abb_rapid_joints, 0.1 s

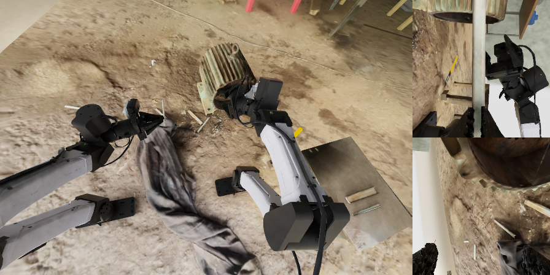R joints -12 55 43 -22 -37 62, 310 -228 227, 78 44 -45, -34 -31 -89, 69. L joints -23 72 27 36 51 -84, 251 13 218, 26 -96 -9, 5 -8 100, 8. Camera -43 -46 651, 41 -18 -90, -20 -97 10
T_ROB_R: MoveAbsJ [-12.4,55.1,42.6,-21.6,-37.1,61.7], vmax, fine, tool0;
T_ROB_R: g_MoveTo 68.6;
T_ROB_L: MoveAbsJ [-22.6,71.6,26.8,36.2,51.4,-84.4], vmax, fine, tool0;
T_ROB_L: g_MoveTo 8.4;

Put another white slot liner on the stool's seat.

T_ROB_R: MoveAbsJ [1.5,52.4,33.6,4.9,-38.5,78.6], vmax, fine, tool0;
T_ROB_R: g_MoveTo 69.3;
T_ROB_L: MoveAbsJ [-25.9,70.8,26.9,43.8,51.1,-90.7], vmax, fine, tool0;
T_ROB_L: g_MoveTo 0.0;
